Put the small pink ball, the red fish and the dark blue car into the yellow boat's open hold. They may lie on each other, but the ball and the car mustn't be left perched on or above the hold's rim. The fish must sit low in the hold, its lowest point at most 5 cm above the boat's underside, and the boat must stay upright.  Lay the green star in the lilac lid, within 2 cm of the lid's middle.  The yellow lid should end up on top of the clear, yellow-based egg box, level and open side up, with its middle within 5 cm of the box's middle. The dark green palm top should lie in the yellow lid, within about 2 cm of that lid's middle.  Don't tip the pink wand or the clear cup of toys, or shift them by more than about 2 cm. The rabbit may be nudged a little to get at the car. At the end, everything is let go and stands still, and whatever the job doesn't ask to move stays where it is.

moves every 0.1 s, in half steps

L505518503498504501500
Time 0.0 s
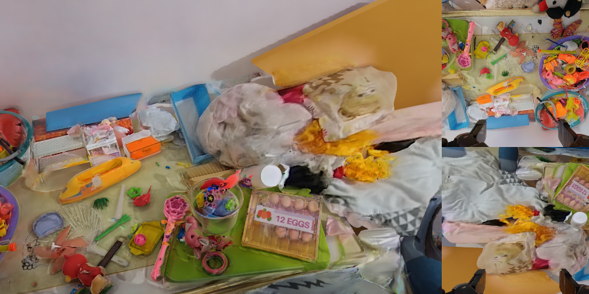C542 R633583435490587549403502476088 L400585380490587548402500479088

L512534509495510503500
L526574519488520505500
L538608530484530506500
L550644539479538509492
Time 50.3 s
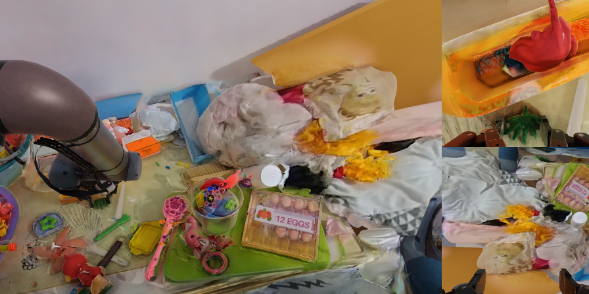C542 R633583435490587549403502476088 L405739451500600500596500527048

L500496500500500500460
L500496500500500500460
L500496500500500500460
L500496500
L500496500
L500496500
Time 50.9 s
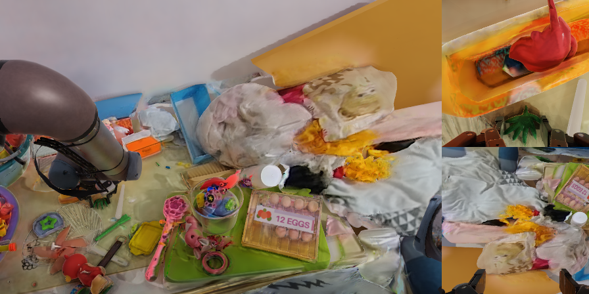C542 R633583435490587549403502476088 L405739451500600500596500527048

hold
hold
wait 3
L503482497
L506464493
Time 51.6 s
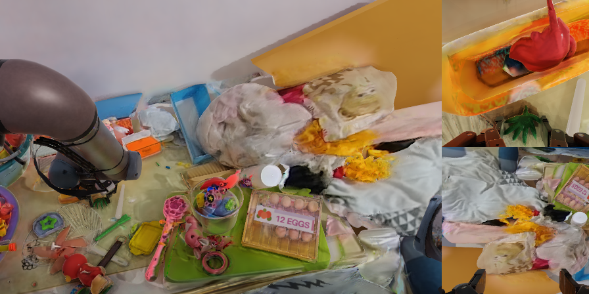C542 R633583435490587549403502476088 L405738451500600500596500527048

L518432484
L531408475
L554408455500474500490
L574418442500450500490
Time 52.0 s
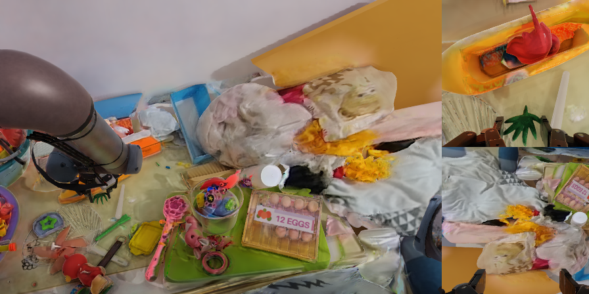C542 R633583435490587549403502476088 L409729448500600500595500530048

L599438423500422500490
L619456409500404500490
L631468400500392500490
L639474394500386500490
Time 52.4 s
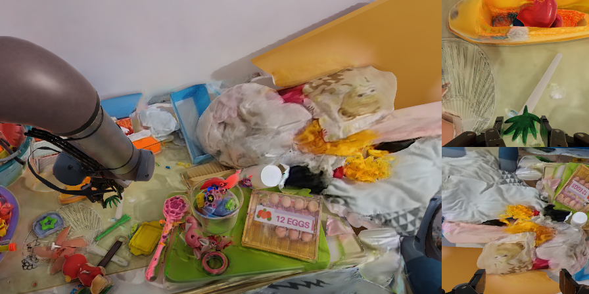C542 R633583435490587549403502476088 L422722438500600500578500562048

L639478392500386500490
L637480393500388500490
L619484407500404500490
L601486422500418500490
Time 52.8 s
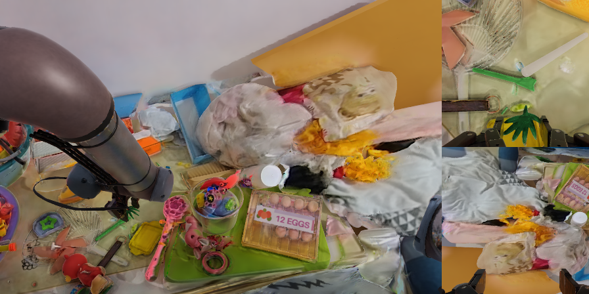C542 R633583435490587549403502476088 L438720425500600500543500590048

L576490442500438500490
L555492458500454500490
L538494472500470500490
L525496481500480500490
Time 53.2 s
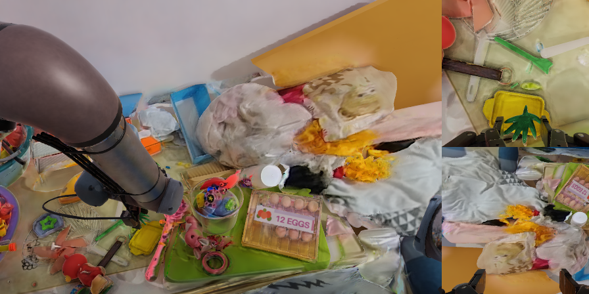C542 R633583435490587549403502476088 L446719419500600500522500597048

L517498490500488500490
L510498494500492500490
L507500498
hold
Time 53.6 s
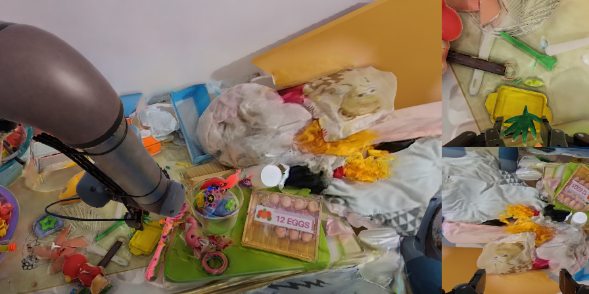C542 R633583435490587549403502476088 L447719418500600500518500598048

hold
hold
hold
hold
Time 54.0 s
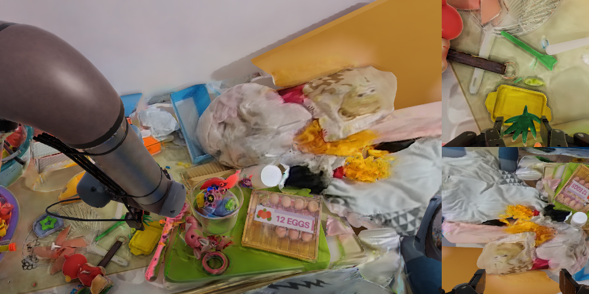C542 R633583435490587549403502476088 L447719418500600500518500598048

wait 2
L498516500
L498532500
L498556500
L498572500
L498580500
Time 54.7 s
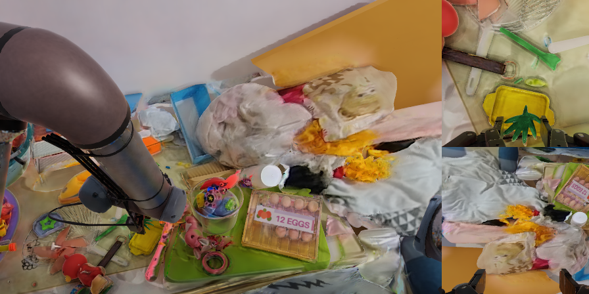C542 R633583435490587549403502476088 L447724418500600500518500598048

L498582500
L498572500
L500560500
L500544502
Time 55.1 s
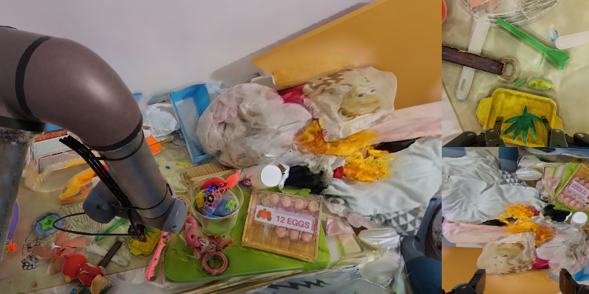C542 R633583435490587549403502476088 L447733418500600500518500598048

L500532502
L500520502
L500512502
L500506500500500500514
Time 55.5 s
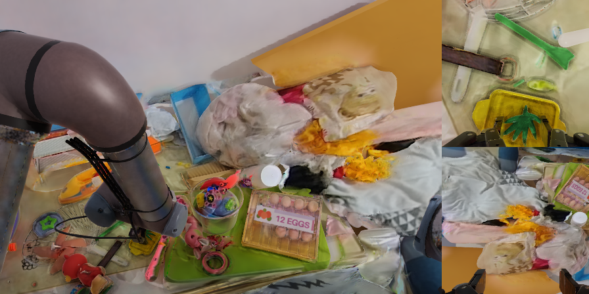C542 R633583435490587549403502476088 L447736418500600500518500598048

L500504500500500500511
L498502500500500500511
L498500500500500500511
L500500500500500500511
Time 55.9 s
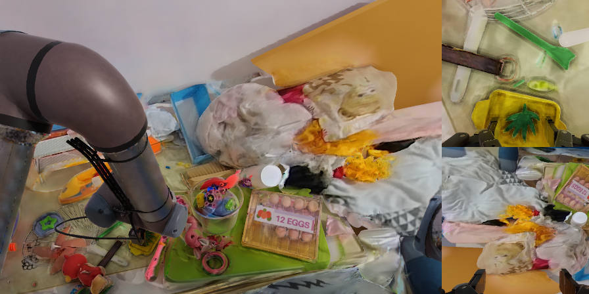C542 R633583435490587549403502476088 L447736418500600500518500598059

hold
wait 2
L500478500
L500458500
L493440486500504500492
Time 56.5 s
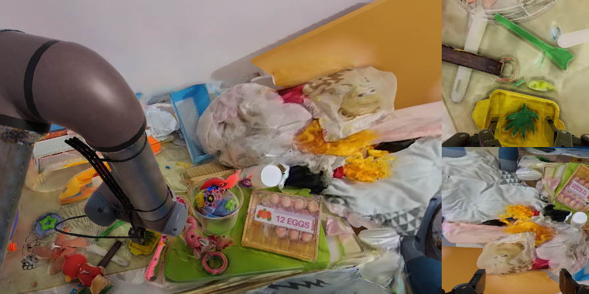C542 R633583435490587549403502476088 L447734418500600500518500598059

L486430472500508500492
L476444447500514500478
L466460426500522500478
L466478426500522500475
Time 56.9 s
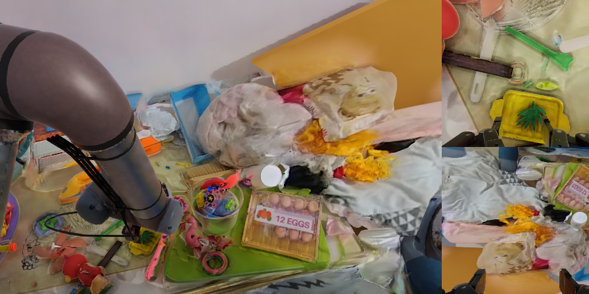C542 R633583435490587549403502476088 L446728414500600500522500598051

L471488433502520500480
L477494449502514500483
L482496463500510500492
L489498477500506500494
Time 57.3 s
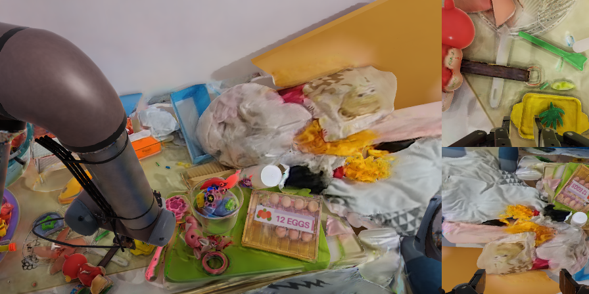C542 R633583435490587549403502476088 L442727406500600500529500596031

L493498488
L496498493
hold
hold
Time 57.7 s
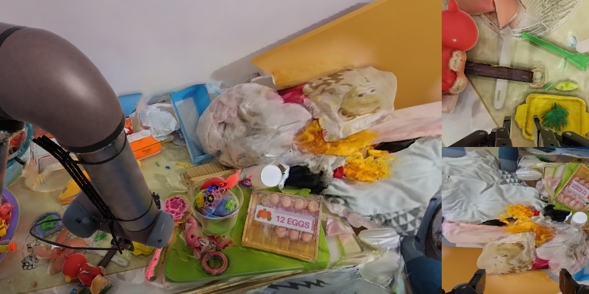C542 R633583435490587549403502476088 L441727405500600500531500595029

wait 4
L500516502
L500532502
L498552501500502500500
L498564501
L498560501
